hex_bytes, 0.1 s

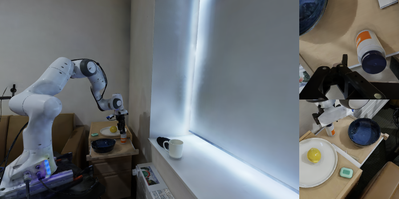R -228 464 1264, 16 99 -4, 11 2 99, 73. Camera 568, 0 13 99, 100 -2 0

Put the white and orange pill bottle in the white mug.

8048057FD80080080030A
